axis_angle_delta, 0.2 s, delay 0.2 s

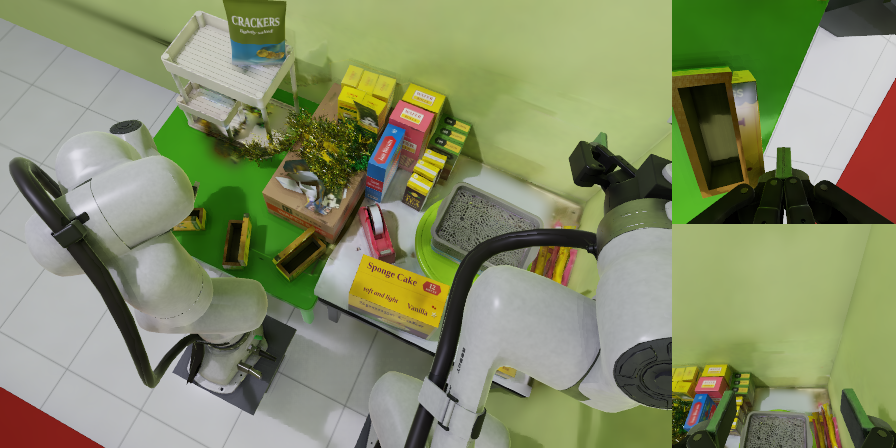R 370 -290 741, 91 0 -42, 0 -100 0, 91. L 164 544 74, -28 -13 -95, -85 -42 31, 0. Camera -68 -78 1239, 35 17 -92, 43 -90 0

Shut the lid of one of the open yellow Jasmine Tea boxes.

right position: 0.0 0.0 0.0; rotation: 0.80 0.58 -0.16 0.1
left position: 2.0 0.4 0.0; rotation: -0.47 -0.04 0.88 1.8; gripper: 0.0
